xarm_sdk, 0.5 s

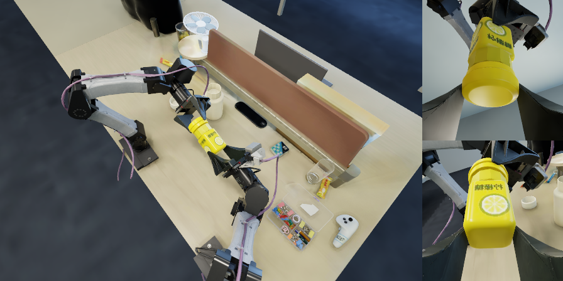R 181 -34 284, 2 97 26, 96 5 -27, 53. L 180 71 312, 0 -97 -26, 72 -18 67, 64. Camera -23 -273 877, 30 41 -86, 79 -61 -1
right.set_servo_cartesian([180.9, -34.4, 284.4, -46.3, -67.8, -42.7])
right.set_gripper_position(522)
left.set_servo_cartesian([180.4, 71.3, 312.5, 111.0, 43.9, 14.7])
left.set_gripper_position(627)

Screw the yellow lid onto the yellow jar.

right.set_servo_cartesian([180.8, -34.4, 284.6, -46.1, -67.9, -42.9])
right.set_gripper_position(121)
left.set_servo_cartesian([181.0, 66.4, 310.2, 111.5, 43.9, 15.4])
left.set_gripper_position(223)
